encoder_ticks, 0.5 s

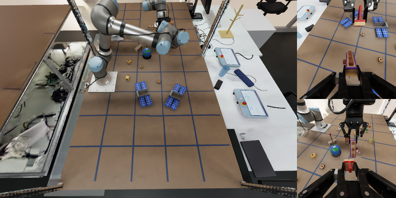R joints 77 -70 81 -75 -52 232, 587 -206 280, -20 69 -69, 96 27 -1, 31. L joints -107 -110 -92 -53 67 53, 572 -59 240, 12 -46 -88, -96 -28 2, 32. Camera 434 -1131 991, -1 49 -87, 100 -1 -1
2926,1255,2966,1196,1456,4686,31,826,793,1005,1449,2808,2650,32

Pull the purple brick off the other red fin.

2927,1255,2968,1193,1458,4687,0,830,771,1024,1422,2788,2692,0
